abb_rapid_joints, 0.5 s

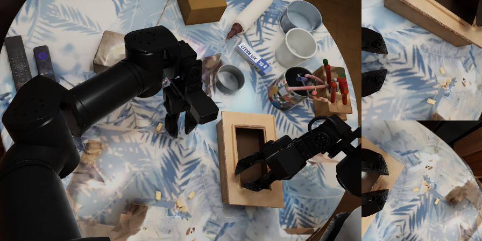R joints -52 -52 74 -124 3 25 76, 279 -75 138, -27 32 -91, 77 64 0, 27. L joints -51 30 -65 -70 -14 -23 -87, 388 84 65, -36 -24 -90, -54 84 -1, 28. Camera 107 222 873, 36 -15 -92, 15 -97 21
T_ROB_R: MoveAbsJ [-51.8,-51.6,74.1,-123.8,3.1,25.0,75.8], vmax, fine, tool0;
T_ROB_R: g_MoveTo 26.6;
T_ROB_L: MoveAbsJ [-51.4,29.6,-65.4,-70.3,-13.6,-22.6,-87.1], vmax, fine, tool0;
T_ROB_L: g_MoveTo 27.6;

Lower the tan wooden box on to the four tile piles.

T_ROB_R: MoveAbsJ [-39.9,-62.3,59.7,-95.0,-19.6,-7.4,72.8], vmax, fine, tool0;
T_ROB_R: g_MoveTo 51.3;
T_ROB_L: MoveAbsJ [-36.6,36.4,-55.1,-84.7,-1.2,3.4,-74.9], vmax, fine, tool0;
T_ROB_L: g_MoveTo 47.8;
